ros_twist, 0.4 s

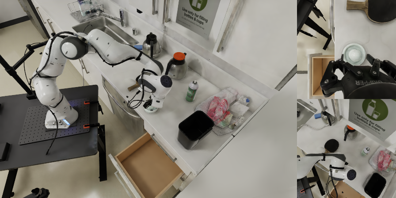R 596 -82 44, -16 30 -94, 89 46 0, 88. Camera 435 -736 980, 13 59 -79, 98 -21 0

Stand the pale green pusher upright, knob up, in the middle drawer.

twist: {linear: {x: -0.001, y: 0.001, z: 0.000}, angular: {x: 0.00, y: 0.00, z: 0.00}}
gripper: {position: 0.084}
